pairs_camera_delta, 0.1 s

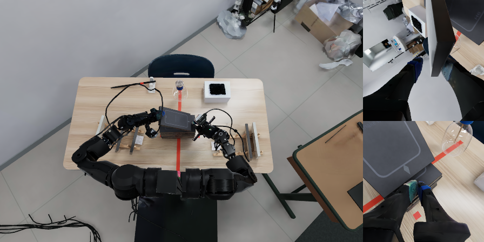R 65 9 1124, -61 -34 72, 67 -71 24, 0. L -97 -35 1026, 70 -23 68, -63 24 73, 28. Camera 1210, -1 -33 -94

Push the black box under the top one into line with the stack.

L: position x=-7 y=+9 z=+16 rotation rx=-0.6 ry=+0.1 rz=+0.0 grip=+20
